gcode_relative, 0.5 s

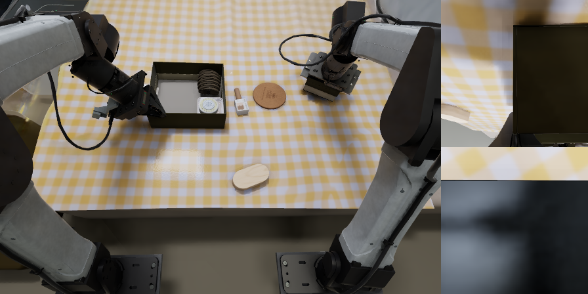R 497 -316 19, 35 -21 -91, -50 -87 1, 91. L 347 138 84, -4 -53 -84, 100 2 -6, 2. Camera 48 0 551, 41 -1 -91, -2 -100 0

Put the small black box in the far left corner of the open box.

T1 G91 G1 X-7.4 Y64.5 Z29.7 A-0.3 B-1.9 C19.6 S76.6
T2 G91 G1 X0.0 Y0.0 Z0.0 A0.0 B0.0 C0.0 S0.0
